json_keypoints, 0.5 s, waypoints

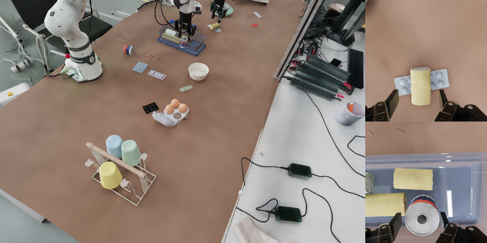R 353 -20 69, 1 0 -100, 100 -4 1, 64. L 442 309 66, 0 -1 -100, 89 -46 0, 65. Camera 884 -1138 848, -24 54 -81, 89 46 4
{"right": {"points": [352.5, -19.8, 189.0, 311.4, -18.5, 68.6, 395.5, -21.7, 69.3]}, "left": {"points": [442.0, 310.0, 186.1, 479.6, 289.7, 66.1, 403.8, 328.6, 66.1]}}

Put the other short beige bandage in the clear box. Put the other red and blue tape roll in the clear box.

{"right": {"points": [348.1, -20.2, 232.1, 293.7, -18.5, 112.4, 401.2, -21.4, 111.8]}, "left": {"points": [441.9, 309.7, 144.2, 479.1, 290.2, 24.0, 403.5, 329.0, 24.4]}}
